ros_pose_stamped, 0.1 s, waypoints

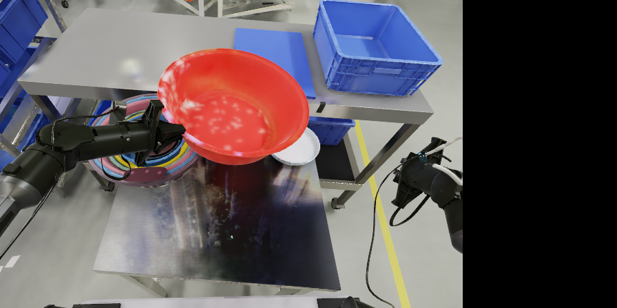R 301 -436 230, 66 -30 -69, 58 -38 72, 18. L 345 104 296, 54 -73 -42, -19 38 -90, 4. Camera -14 8 701, 60 -4 -80, -1 -100 4
right_pose: {position: {x: 0.3012, y: -0.4356, z: 0.2298}, orientation: {x: 0.799, y: 0.456, z: 0.228, w: 0.319}}
right_gripper: {position: 0.0176}
left_pose: {position: {x: 0.3455, y: 0.1045, z: 0.2955}, orientation: {x: -0.234, y: 0.810, z: -0.505, w: 0.185}}
left_gripper: {position: 0.0036}

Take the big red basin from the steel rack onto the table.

right_pose: {position: {x: 0.3015, y: -0.4362, z: 0.2300}, orientation: {x: 0.799, y: 0.458, z: 0.225, w: 0.319}}
right_gripper: {position: 0.0182}
left_pose: {position: {x: 0.2987, y: 0.0789, z: 0.2612}, orientation: {x: -0.175, y: 0.827, z: -0.530, w: 0.073}}
left_gripper: {position: 0.0000}
